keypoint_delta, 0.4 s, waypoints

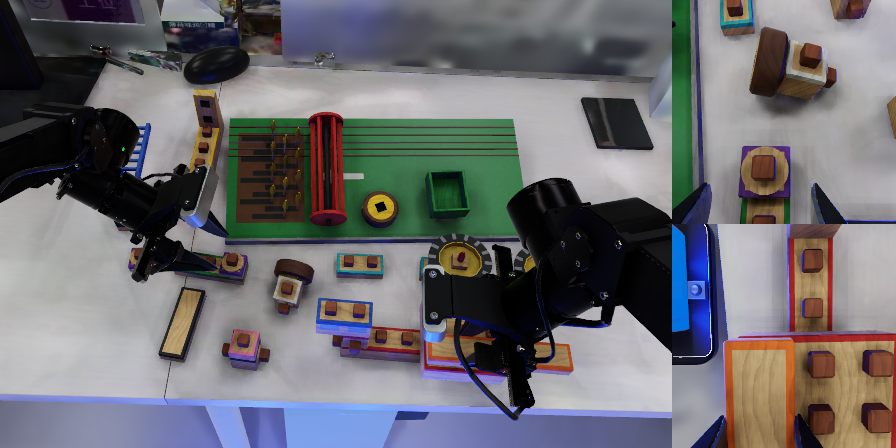R 175 603 260, -33 94 2, 7 1 100, 31. L -129 643 406, 76 64 -12, -15 -1 -99, 49. Camera 701, 4 82 57, 100 -4 0

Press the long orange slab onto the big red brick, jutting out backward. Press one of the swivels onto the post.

R499503500502501531498500470 L500500500499500495501501504
